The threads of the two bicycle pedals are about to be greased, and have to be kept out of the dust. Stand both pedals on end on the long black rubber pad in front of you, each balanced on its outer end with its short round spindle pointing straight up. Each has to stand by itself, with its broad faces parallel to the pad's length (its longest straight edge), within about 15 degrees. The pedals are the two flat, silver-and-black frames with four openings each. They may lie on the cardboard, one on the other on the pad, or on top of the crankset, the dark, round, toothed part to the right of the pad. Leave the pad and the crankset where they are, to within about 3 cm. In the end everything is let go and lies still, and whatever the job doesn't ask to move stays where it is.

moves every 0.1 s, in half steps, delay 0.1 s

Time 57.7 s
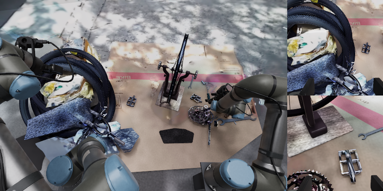C556 R637785434450572548571503570087 L397638370502588548600498500088

R513604544509486503500
R510576530506490503500
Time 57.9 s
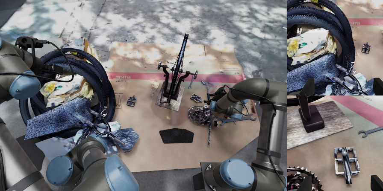C556 R638796438447570547567501574087 L397638370502588548600498500088

R506560523504492501500
R504530510
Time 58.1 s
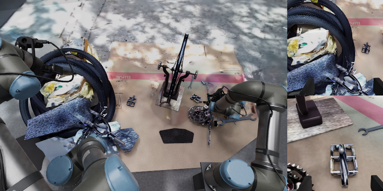C556 R639803441445569547565500576087 L397638370502588548600498500088

R501514504
hold
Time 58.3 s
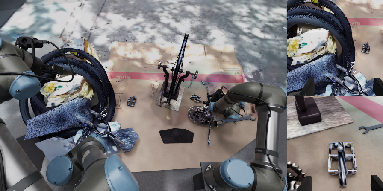C556 R639805442444569547564500577087 L397638370502588548600498500088

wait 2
R482516519
R464530537
